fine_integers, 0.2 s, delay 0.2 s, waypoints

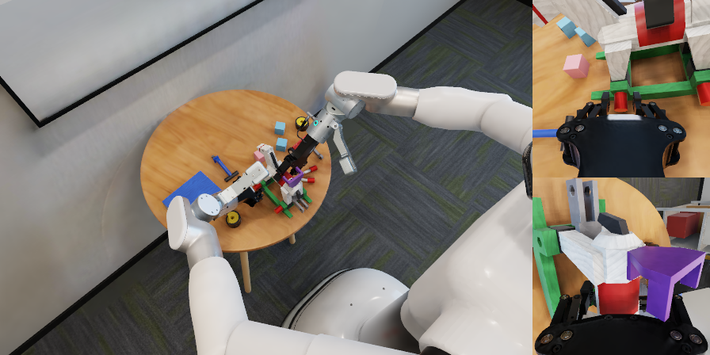R 478 0 95, 1 71 -70, 1 70 71, 57. L 524 65 41, 16 -77 -62, -97 1 -26, 29. Camera 134 358 932, 38 -33 -86, -64 -77 0
47771,-9,9539,232,28948,12157,5654,52445,6501,4084,16409,-18730,10526,2871

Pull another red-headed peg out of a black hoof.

47760,155,9057,269,28973,12049,0,52537,6127,3663,16393,-18812,10513,0
